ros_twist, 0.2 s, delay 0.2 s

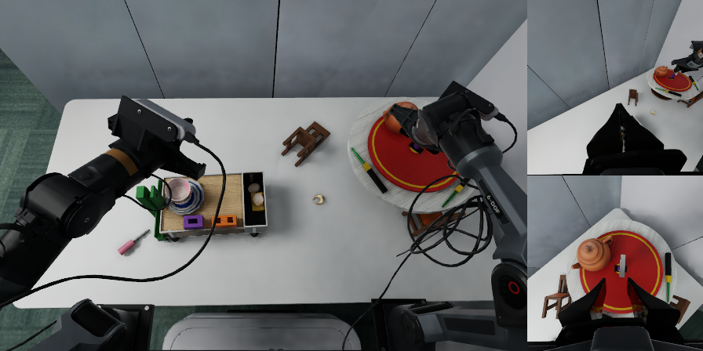R 370 -340 229, 38 -30 -87, -65 -76 -2, 35. L 298 130 381, 77 -46 -44, -53 -85 -3, 0. Camera 2 12 837, 41 -2 -91, -1 -100 1

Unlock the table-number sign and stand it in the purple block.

right_twist: {linear: {x: 0.008, y: -0.019, z: -0.042}, angular: {x: 0.03, y: 0.05, z: -0.17}}
right_gripper: {position: 0.036}
left_twist: {linear: {x: 0.071, y: -0.260, z: -0.066}, angular: {x: -0.07, y: -0.04, z: -0.36}}
left_gripper: {position: 0.000}
